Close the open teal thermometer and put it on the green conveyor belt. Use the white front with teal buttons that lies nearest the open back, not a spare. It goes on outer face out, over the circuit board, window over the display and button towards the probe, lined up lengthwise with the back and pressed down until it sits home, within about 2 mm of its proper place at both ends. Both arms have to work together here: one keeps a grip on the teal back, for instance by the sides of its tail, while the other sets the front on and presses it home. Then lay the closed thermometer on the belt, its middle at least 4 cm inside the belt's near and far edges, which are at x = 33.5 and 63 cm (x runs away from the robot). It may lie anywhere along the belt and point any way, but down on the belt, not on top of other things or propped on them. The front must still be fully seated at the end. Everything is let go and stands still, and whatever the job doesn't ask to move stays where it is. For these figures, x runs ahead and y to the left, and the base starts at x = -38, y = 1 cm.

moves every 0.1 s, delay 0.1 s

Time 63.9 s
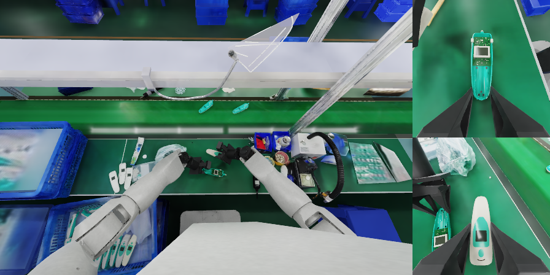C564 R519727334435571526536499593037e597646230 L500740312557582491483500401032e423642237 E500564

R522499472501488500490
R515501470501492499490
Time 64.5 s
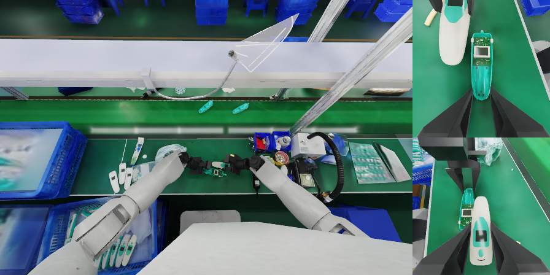C564 R527728316431571515520499598037e609643222 L500740312557582491483500401032e423642237 E500564

R491502489
R489503490
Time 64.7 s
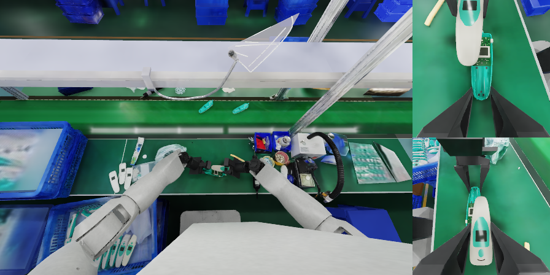C564 R526729312431571514519499598037e610643220 L500740312557582491483500401032e423642237 E500564

R490503490
R490503494
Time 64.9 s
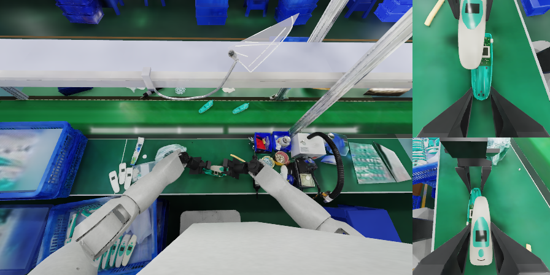C564 R524729311431571515519499598037e609643219 L500740312557582491483500401032e423642237 E500564

R491502498
R491502502
